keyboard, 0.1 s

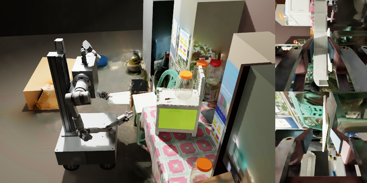R -61 1621 1961, 73 -1 68, 1 100 0, 40. L -296 1562 2166, 87 1 -49, -1 100 0, 24. Base. Head 20 52. Camera 1467, 0 56 83, 100 0 0

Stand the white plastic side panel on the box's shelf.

R> a24 r5 s3 e1 z8 L> d11 r2 s1 e1 x24
